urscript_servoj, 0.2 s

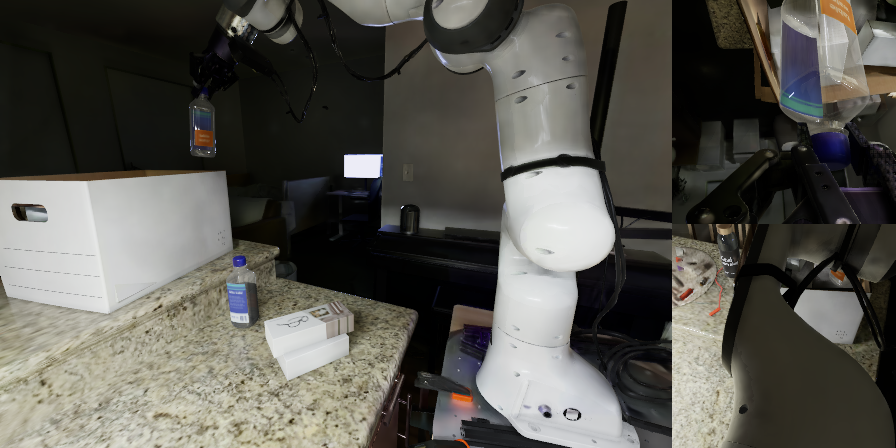R joints 0 10 -3 -76 9 130 -4, 767 -9 577, 70 7 -71, -2 100 7, 30. Camera 109 525 407, 44 -87 -24, -89 -45 -2
servoj([0.0002, 0.1758, -0.0479, -1.3185, 0.1561, 2.2645, -0.0780])
rq_move(167)

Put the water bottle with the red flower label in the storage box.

servoj([-0.0100, 0.4136, -0.0605, -1.0145, 0.1350, 2.2193, -0.0242])
rq_move(254)
